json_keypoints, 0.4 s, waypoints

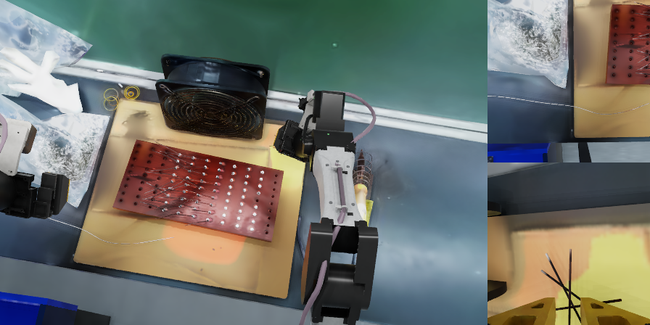R 517 -116 31, 32 41 -85, -3 -89 -45, 12. L 276 276 307, 44 1 -90, -1 -100 -1, 94. Camera 95 -97 1102, 32 6 -95, 17 -99 0
{"right": {"points": [478.8, -166.2, 132.8, 517.5, -102.1, 37.7, 516.6, -130.8, 23.4]}, "left": {"points": [222.2, 275.1, 414.7, 275.2, 218.8, 306.6, 275.8, 332.6, 307.6]}}

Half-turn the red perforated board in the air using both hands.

{"right": {"points": [471.8, -170.4, 149.4, 516.0, -104.7, 57.9, 514.0, -131.7, 42.8]}, "left": {"points": [217.0, 275.7, 408.2, 277.9, 219.2, 306.0, 272.2, 327.5, 300.4]}}
